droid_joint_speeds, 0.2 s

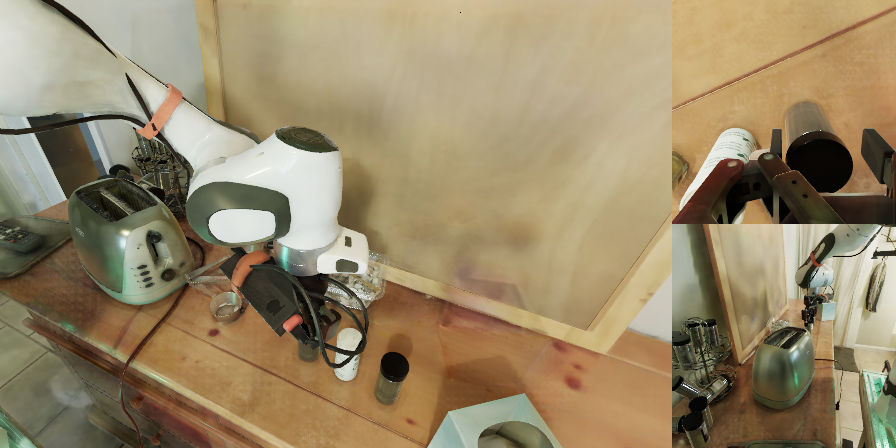R joints -14 11 -31 -125 8 134 -30, 395 -386 68, -1 1 -100, 34 94 0, 61. Camera 95 -571 544, 74 34 -58, 46 -89 6

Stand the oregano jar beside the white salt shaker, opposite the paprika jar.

[0.00, -0.01, 0.00, 0.00, -0.01, 0.00, 0.00, 0.31]
